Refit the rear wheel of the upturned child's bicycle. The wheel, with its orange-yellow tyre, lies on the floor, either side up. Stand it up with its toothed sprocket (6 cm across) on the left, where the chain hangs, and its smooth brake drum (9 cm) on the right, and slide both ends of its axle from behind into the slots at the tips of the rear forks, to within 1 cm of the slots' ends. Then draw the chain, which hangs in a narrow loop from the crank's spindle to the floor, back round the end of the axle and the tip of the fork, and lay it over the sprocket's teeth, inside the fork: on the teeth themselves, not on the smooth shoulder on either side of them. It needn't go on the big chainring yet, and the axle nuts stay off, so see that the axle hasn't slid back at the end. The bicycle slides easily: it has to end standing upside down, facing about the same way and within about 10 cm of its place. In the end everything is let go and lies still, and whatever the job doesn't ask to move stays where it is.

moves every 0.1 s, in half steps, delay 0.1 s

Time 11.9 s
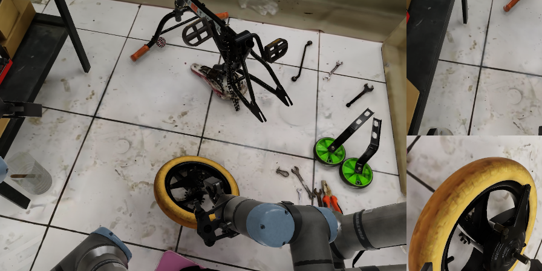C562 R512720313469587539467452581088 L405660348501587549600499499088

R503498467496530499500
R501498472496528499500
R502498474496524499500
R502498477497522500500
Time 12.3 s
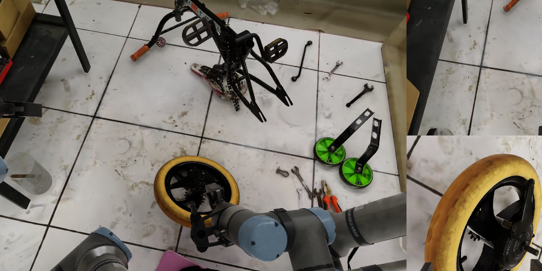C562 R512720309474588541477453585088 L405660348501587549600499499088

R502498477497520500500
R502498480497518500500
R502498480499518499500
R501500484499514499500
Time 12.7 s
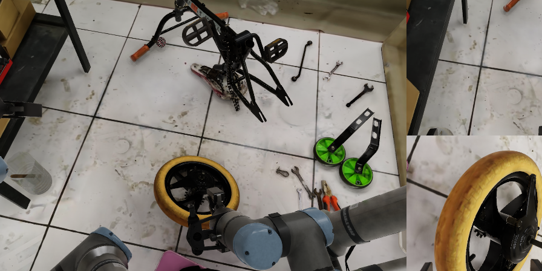C562 R513719307478588542485455588088 L405660348501587549600499499088

R502500486499514499500
R501500487499512499500
R502500489499510499500
R501500490499510499500
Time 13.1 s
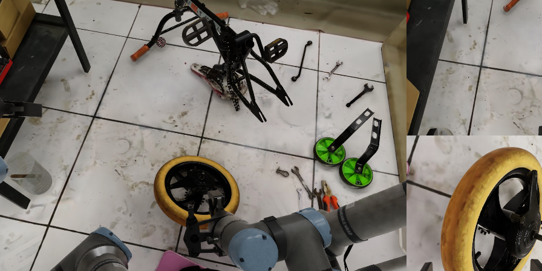C562 R513719305480589542490455589088 L405660348501587549600499499088

R501500490499510499500
R501500490499508499500
R501500490499508499500
R501500490499508499500
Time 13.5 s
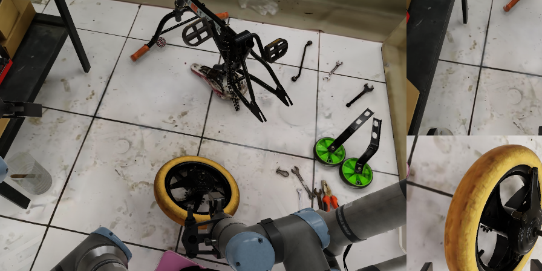C562 R513719304482589543493456589088 L405660348501587549600499499088

R501500490499508499500
R502500491499508499500
R502500491499508499500
R502500491497508500500
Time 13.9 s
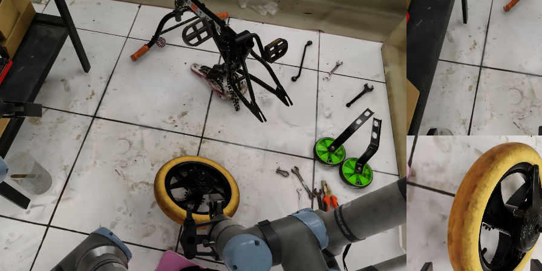C562 R513719303484589543496456590088 L405660348501587549600499499088

R501500490497508500500
R500500492497506500500
R501500493
R501500496
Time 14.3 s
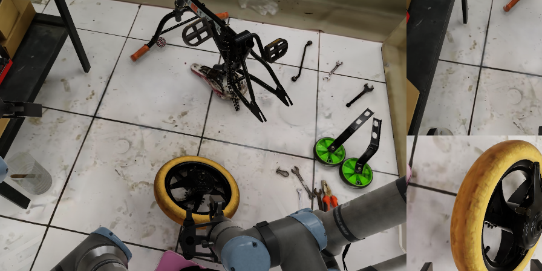C562 R513719302485589542499457590088 L405660348501587549600499499088

hold
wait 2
R500512500
R497524503
R497536506501500501500
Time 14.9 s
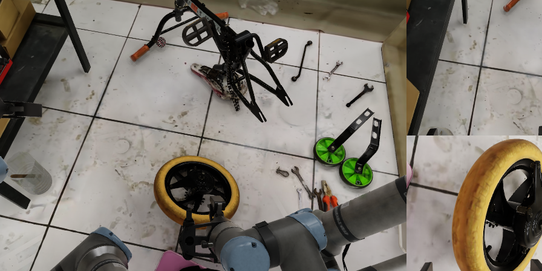C562 R513719301486590542500458591088 L405660348501587549600499499088

R499546507
R500542508
R499542510503498503500
R499544510
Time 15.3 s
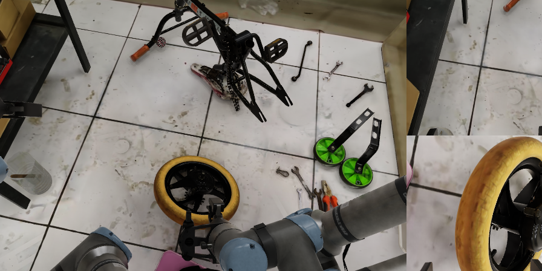C562 R513724301485590542500457590088 L405660348501587549600499499088

R499546510
R499548510
R499542510
R498542511501498501500
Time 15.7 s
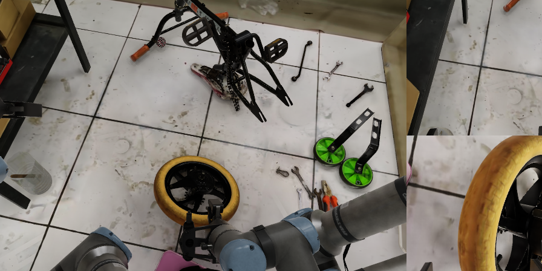C562 R512729302484589543499457590088 L405660348501587549600499499088

R498540511
R498538511
R498536511
R499534513
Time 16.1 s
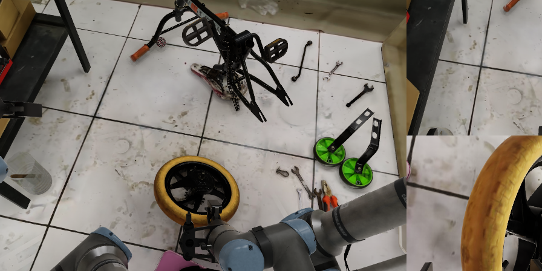C562 R512734303483589543499457590088 L405660348501587549600499499088

R499530513
R498526511
R498522511
R499522510
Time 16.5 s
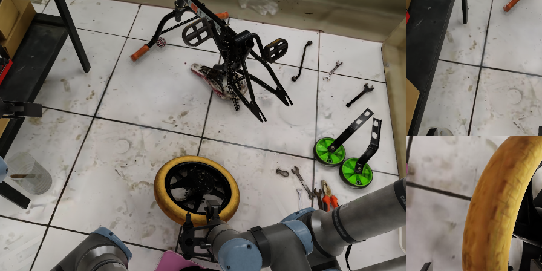C562 R511737304483589543499457590088 L405660348501587549600499499088

R499520510
R499518510
R499518510
R499516510
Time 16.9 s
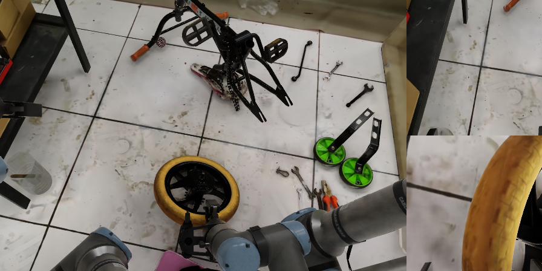C562 R511739305483589543499456590088 L405660348501587549600499499088

R500514508
R500514508
R500512506
R500512506
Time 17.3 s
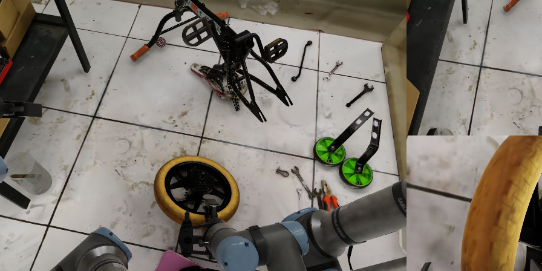C562 R511741306483589543499456590088 L405660348501587549600499499088

R500510506
R500510506
R500510506
R500510506
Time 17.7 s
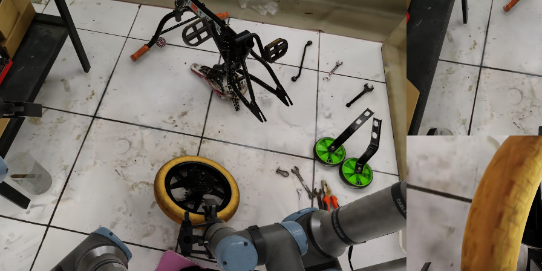C562 R510742307483589543499456590088 L405660348501587549600499499088

R500510506
R502508507
R503508506
R503508506
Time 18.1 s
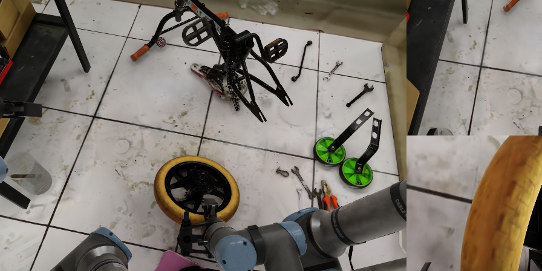C562 R510743307483589543499456590088 L405660348501587549600499499088

R502510504
R502508504
R502506504500500500460
R502504504500500500460
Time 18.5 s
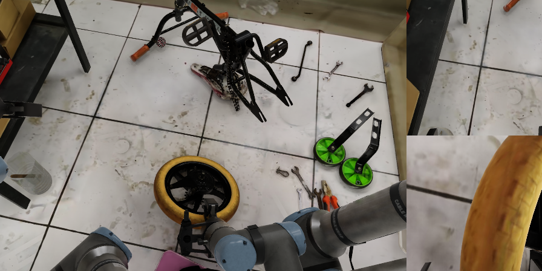C562 R510744308483589543499456590088 L405660348501587549600499499088

R502504504500500500460
R503502503
R501502501500500500460
R501502501500500500460
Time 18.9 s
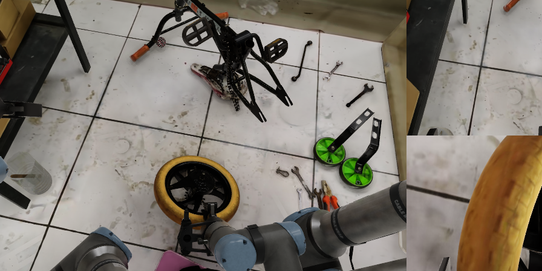C562 R510744308483589543499456590054 L405660348501587549600499499088

R500500500501500501460
R500500500501500501460
R501500501500500500460
hold
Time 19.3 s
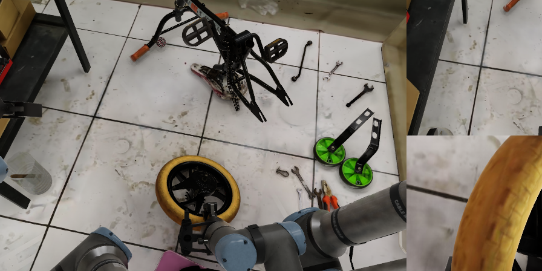C562 R510744308483589543499456590050 L405660348501587549600499499088

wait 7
R502490507
R504480514
R504470520
R501462523
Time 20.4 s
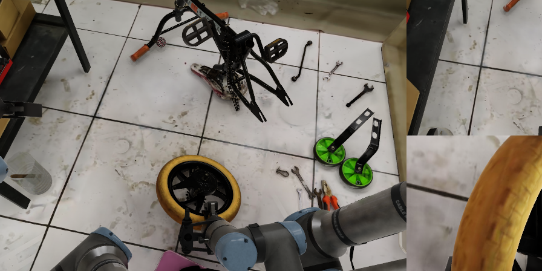C562 R511744309483589543499457590049 L405660348501587549600499499088

R501458525
R501456525
R500456527
R501456528
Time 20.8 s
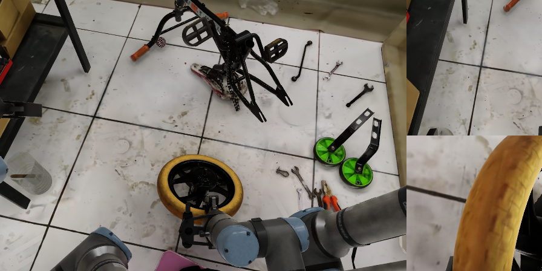C562 R511739311483589543499457590048 L405660348501587549600499499088

R501462523
R502462521494500500490
R502460518489500501490
R502456518484500499490
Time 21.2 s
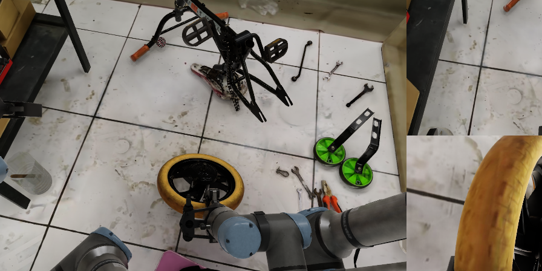C562 R511735314483589542499457590046 L405660348501587549600499499088

R502454518482500499490
R501452517479500500490
R501450517479500500490
R501452517479502500490 L511506502501502499460
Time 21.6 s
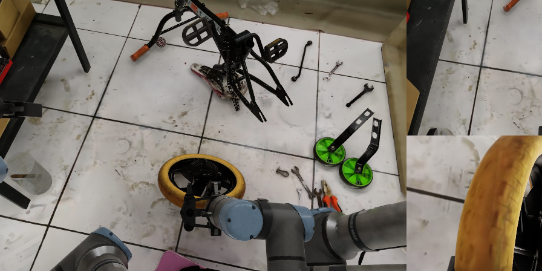C562 R512730316484592535498464593046 L405660348501587549600499499088

R501452517479502500490 L522510506504506498460
R501454514480504501490 L531516507506508497460
R501456514480504501490 L537518510506510497490
R501456514480506501490 L542520511507512495460
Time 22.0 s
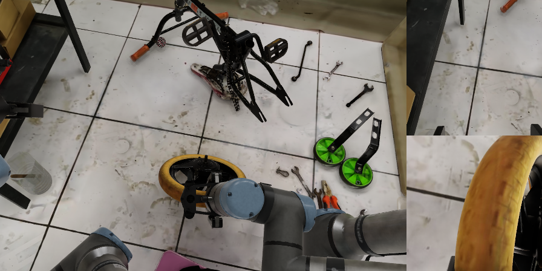C562 R513725318485595527499473596046 L407661348503587550600498497070

R502456513482506499490 L544522511507512495473
R501460511483504501490 L540520509507512495486
R501462511483506501490 L540520509507512495488
R502462510483506501490 L540520509507512495495
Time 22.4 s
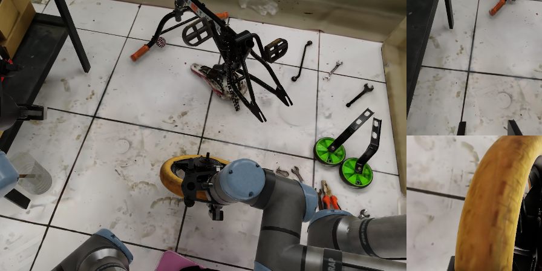C562 R513721320486597519501481598046 L412663349507585552600496492039

R502462510483508501490 L543522509507512495500
R502462510483508501490 L544522511507512495500
R502462510483510501490 L544522511507512495500
R502462510483510501490 L544522511508512497500
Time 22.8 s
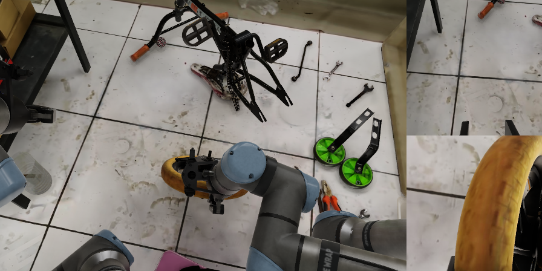C562 R514717321486598512504488599046 L417666350511584554599495488036

R503466508484508499490 L540520509506510497500
R503466508486508501490 L540520509506510497500
R505466510485510502490 L540520509506510497500
R505466510485510502490 L543520509507510495500
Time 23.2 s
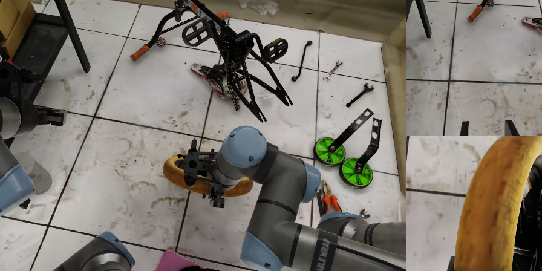C562 R514714322487599506508495600046 L422668352515582555598494483036

R506466511483510501490 L543522509507512495500
R506464511483510501490 L546522509507512495500
R506464511482510502490 L546522509508512497500
R506468511485510502490 L540520509508510497500
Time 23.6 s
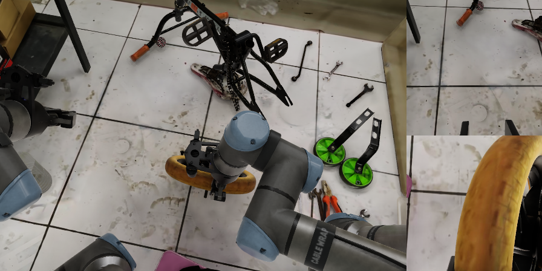C562 R515710323487599500512502599046 L427671353519580557597493478036

R506468511485510502490 L540520509507510495500
R508470512485510502490 L540520509507510495500
R509468511485510502490 L543520509507512495500
R510468512483510504490 L544520511507512495500
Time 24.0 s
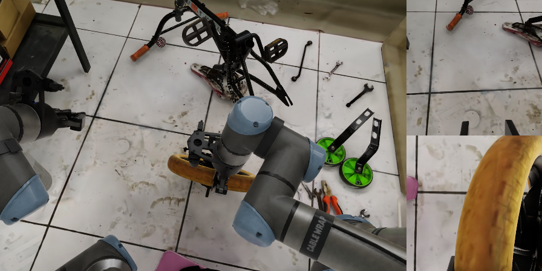C562 R516707324486599493516509598046 L432673354523578558596492474036

R510468512483510504490 L544522511507512495500
R510468512483510504490 L544522511507512495500
R509470511485508502490 L540520509506510497500
R510472512485508502490 L540520509506510497500
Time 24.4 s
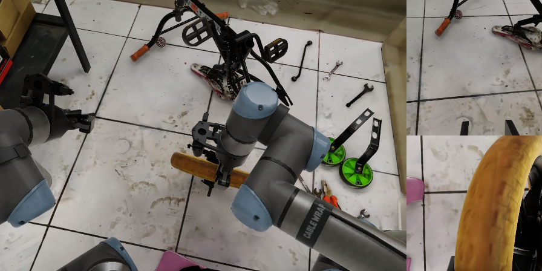C562 R518704326485598487520516597046 L437675355527576559595491469036

R510472512486508504490 L540522509506512497500
R512472514485510505490 L543522509507512495500
R513472515485510505490 L543522509507512495500
R513472515483510504490 L544522511507512495500
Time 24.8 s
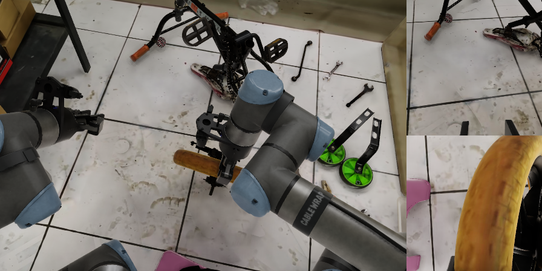C562 R519701327483597481524523595046 L442678356531574560593491464036

R513472515483510504490 L546524509507512495500
R512474514483510504490 L540522509507510495500
R513474512485510505490 L541522508507510495500
R515476513485510505490 L540522509507510495500
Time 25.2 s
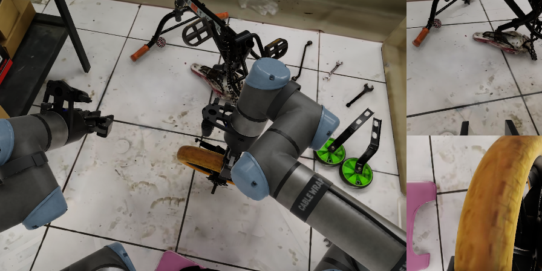C562 R521699329481595475527530592046 L447680357535572560591490460036

R516476515485510505490 L543522509507512495500
R516476515485510505490 L543522509507512495500
R518476516483510506490 L544522511507512495500
R518474516483510506490 L546522509507512495500
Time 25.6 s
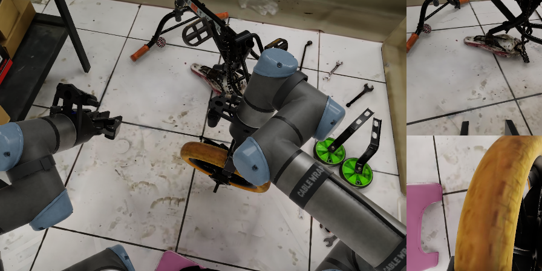C562 R523696330478593469530536588046 L452683359539569561589490455036

R516476515485508505490 L540520509506510497500
R518476513485510505490 L541520508506510497500
R519478515486510504490 L541522508506512497500
R522478515485512505490 L541522508507512495500
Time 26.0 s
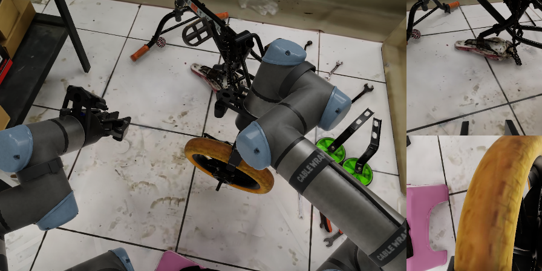C562 R526694332475590464533543584046 L457685360542567561587490451036

R523478516486512506490 L543522509507512495500
R525476514486512506490 L543522509507512495500
R525476514486514506490 L546522509507512495500
R522478515487512505490 L541520508505510494500
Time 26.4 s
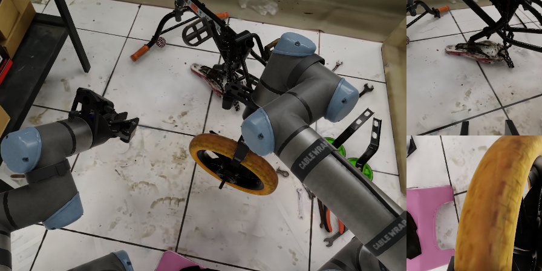C562 R529692334471587460536549580046 L462688361547565561584490446036

R526478513489514503490 L541522508505510494500
R530478511492516503490 L541522508505510494500
R533478511494516503490 L541522508507512495500
R537478510496518502490 L543522509507512495500
